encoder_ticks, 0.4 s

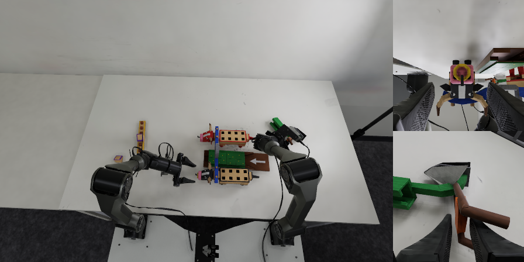R joints 16 111 -58 -67 56 115, 383 -363 68, 34 -69 -64, -81 -55 17, 21. L joints -10 98 -33 -78 58 -36, 210 73 75, -4 -83 -55, 100 -5 0, 64. Camera -81 34 996, 48 3 -88, 4 -100 -1
2229,3310,1390,1288,2680,3356,21,1939,3158,1668,1156,2710,1642,64

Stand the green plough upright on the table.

2208,3329,1389,1265,2661,3369,21,1939,3158,1668,1156,2710,1642,64
